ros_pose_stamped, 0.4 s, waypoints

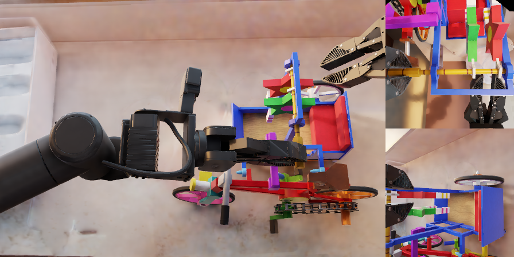R 479 -193 256, -1 64 -76, -100 -1 0, 22. L 337 -125 260, 1 -96 -26, 0 -26 96, 14. Camera 159 0 909, 32 6 -94, 2 -100 -6
right_pose: {position: {x: 0.4791, y: -0.1926, z: 0.2561}, orientation: {x: -0.669, y: 0.659, z: 0.245, w: 0.241}}
right_gripper: {position: 0.0224}
left_pose: {position: {x: 0.3375, y: -0.1249, z: 0.2597}, orientation: {x: 0.795, y: 0.003, z: 0.001, w: 0.607}}
left_gripper: {position: 0.0141}

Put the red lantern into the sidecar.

right_pose: {position: {x: 0.4779, y: -0.1935, z: 0.2559}, orientation: {x: -0.669, y: 0.660, z: 0.243, w: 0.238}}
right_gripper: {position: 0.0232}
left_pose: {position: {x: 0.3521, y: -0.1249, z: 0.2605}, orientation: {x: 0.794, y: 0.003, z: 0.002, w: 0.608}}
left_gripper: {position: 0.0000}
